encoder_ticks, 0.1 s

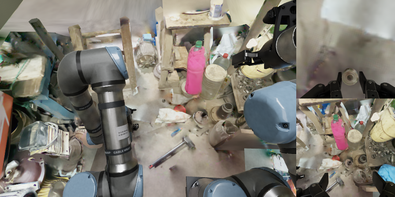R joints -72 -54 -112 -78 81 17, 372 -296 679, 46 -2 -89, -2 -100 1, 87. L joints -78 -148 -140 17 90 3, 362 170 15, 0 0 -100, 14 -99 0, 39. Camera 12 -8 1078, 50 5 -87, 5 -100 -3
1226,1438,774,1157,2969,2237,87,1157,367,460,2242,3075,2088,39

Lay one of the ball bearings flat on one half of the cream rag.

1226,1438,774,1157,2969,2237,87,1156,366,461,2242,3075,2087,0
